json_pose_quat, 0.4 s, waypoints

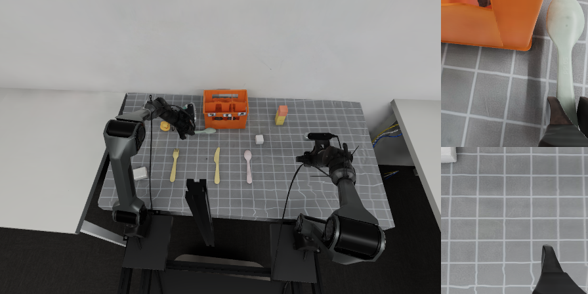R 252 -324 139, 42 1 -91, 5 -100 1, 34. L 410 157 37, 9 -49 -87, -98 -17 0, 16. Camera -165 -7 941, 49 3 -87, 7 -100 1
{"right": {"position": [0.252, -0.324, 0.139], "rotation": [0.002, -0.977, -0.024, -0.213], "gripper": 0.034}, "left": {"position": [0.410, 0.157, 0.037], "rotation": [0.165, 0.741, -0.621, 0.196], "gripper": 0.016}}

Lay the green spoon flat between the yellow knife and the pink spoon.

{"right": {"position": [0.253, -0.325, 0.140], "rotation": [0.001, -0.977, -0.025, -0.214], "gripper": 0.033}, "left": {"position": [0.410, 0.157, 0.046], "rotation": [0.168, 0.738, -0.624, 0.192], "gripper": 0.000}}
